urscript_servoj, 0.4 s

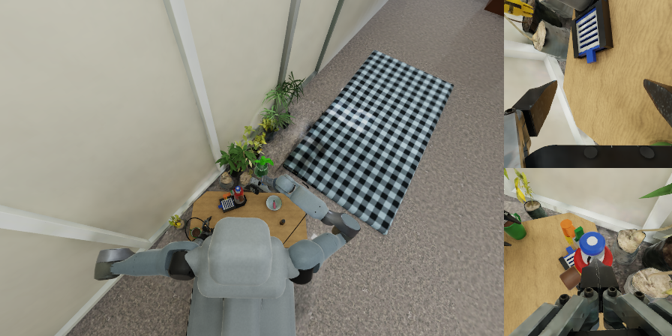R joints -20 41 -31 108 35 -35 -37, 419 14 357, 14 73 -67, 98 -19 0, 0. L joints 79 -17 37 -122 6 32 -36, 233 218 195, 72 -20 -66, -69 -19 -70, 87. Camera -4 -20 1557, 42 -1 -91, 2 -100 2
servoj([-0.3473, 0.7094, -0.5375, 1.8790, 0.6194, -0.6061, -0.6436]) # right
rq_move(255) # right
servoj([1.3802, -0.3022, 0.6413, -2.1223, 0.1128, 0.5538, -0.6308]) # left
rq_move(36) # left

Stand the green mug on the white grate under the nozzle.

servoj([-0.1509, 0.7958, -0.7059, 1.8763, 0.7365, -0.7157, -0.5280]) # right
servoj([2.0988, -0.4517, -0.0324, -2.2235, 0.8550, 0.7446, -0.0692]) # left
rq_move(34) # left
